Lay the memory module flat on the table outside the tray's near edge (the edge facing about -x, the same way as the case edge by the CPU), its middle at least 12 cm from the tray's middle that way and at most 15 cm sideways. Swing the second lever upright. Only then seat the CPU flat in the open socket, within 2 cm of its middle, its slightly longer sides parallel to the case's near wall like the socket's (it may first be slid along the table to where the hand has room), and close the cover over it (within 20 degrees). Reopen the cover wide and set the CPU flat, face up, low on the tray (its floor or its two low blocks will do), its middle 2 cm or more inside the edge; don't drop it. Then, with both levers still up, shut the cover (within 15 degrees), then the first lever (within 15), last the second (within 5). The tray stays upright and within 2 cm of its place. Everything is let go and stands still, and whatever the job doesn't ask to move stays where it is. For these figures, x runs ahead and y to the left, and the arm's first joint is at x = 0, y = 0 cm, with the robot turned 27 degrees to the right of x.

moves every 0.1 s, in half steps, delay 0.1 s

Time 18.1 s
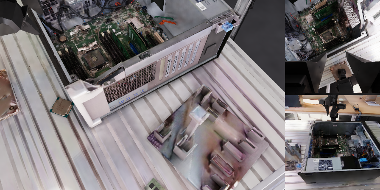C563 R447583326522597505519501402052

R452548444500448491507
R454572450501462494500
R465592462502472496500
R473600473503476495500
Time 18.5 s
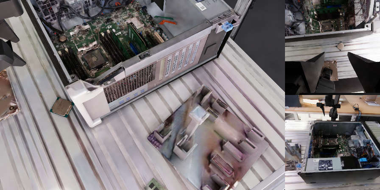C563 R438596316524596513547500412060

R486562488502486496500
R496520496
hold
hold
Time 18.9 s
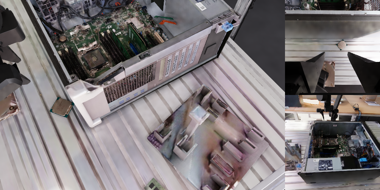C563 R436604314525595516553500415060

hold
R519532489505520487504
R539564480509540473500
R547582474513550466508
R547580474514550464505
